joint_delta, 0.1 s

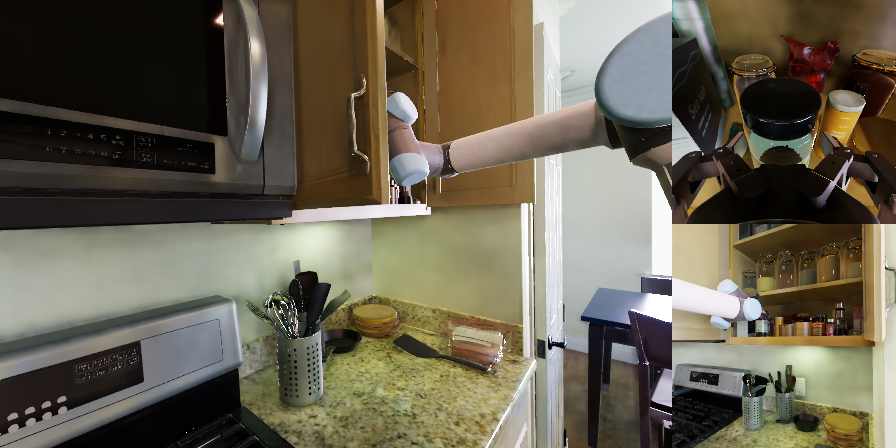R joints -190 -73 76 -158 -81 -4, 792 36 598, 91 -1 -41, 0 -100 0, 85. Camera 183 622 493, 69 -72 -4, -72 -69 -4

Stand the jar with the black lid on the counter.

R503507492503498501500
